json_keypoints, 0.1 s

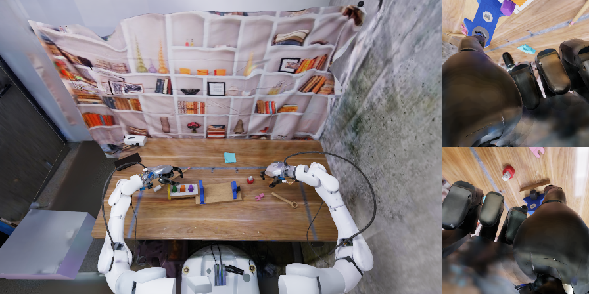R 513 -244 257, -17 30 -94, -87 -50 0, 39, tips 41 -143 240, 42 -193 239, 36 -146 143, 59 -145 137, 72 -151 119. L 566 232 199, -19 -65 -73, 97 -22 -6, 34, tips -45 151 225, -44 196 223, -21 159 126, 2 160 127, 18 171 111. Camera -65 37 1289, 62 -3 -78, -2 -100 2
{"right": {"points": [534.1, -279.8, 369.7, 539.1, -228.7, 257.3, 487.7, -258.5, 257.2], "thumb": [41.2, -142.6, 239.8], "index": [42.4, -192.6, 239.2], "middle": [36.0, -145.8, 142.9], "ring": [59.4, -145.4, 137.5], "little": [71.8, -151.1, 118.6]}, "left": {"points": [588.3, 310.4, 287.3, 592.2, 225.9, 197.9, 539.3, 237.7, 201.0], "thumb": [-45.1, 150.9, 224.8], "index": [-43.9, 196.4, 222.8], "middle": [-20.7, 159.5, 126.4], "ring": [1.8, 160.0, 126.6], "little": [18.1, 171.4, 111.1]}}

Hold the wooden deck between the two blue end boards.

{"right": {"points": [534.3, -279.0, 369.8, 538.9, -227.8, 257.5, 487.8, -257.4, 257.4], "middle": [35.9, -145.9, 142.7]}, "left": {"points": [572.4, 348.5, 285.1, 581.4, 255.6, 204.5, 525.3, 263.4, 209.3], "index": [-43.6, 195.7, 222.7]}}
